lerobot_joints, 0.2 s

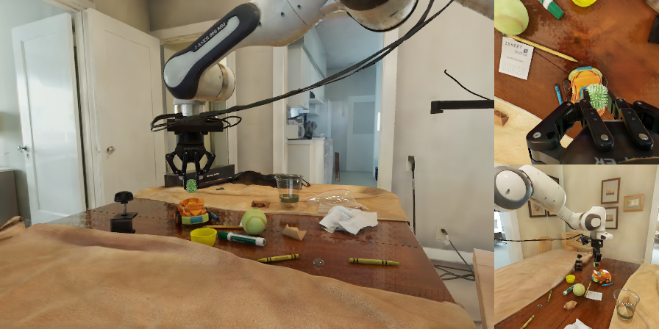R joints 3 50 -4 -67 3 118 38, 764 15 115, 1 2 -100, 62 79 2, 29. Camera 187 530 250, 59 -80 -11, -80 -59 -2
{"j1.pos": 3.4, "j2.pos": 50.4, "j3.pos": -3.9, "j4.pos": -67.5, "j5.pos": 3.5, "j6.pos": 118.3, "j7.pos": 38.1, "grip.pos": 33}

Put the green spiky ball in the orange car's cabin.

{"j1.pos": 2.5, "j2.pos": 54.3, "j3.pos": -3.9, "j4.pos": -60.5, "j5.pos": 2.5, "j6.pos": 114.8, "j7.pos": 34.9, "grip.pos": 0}
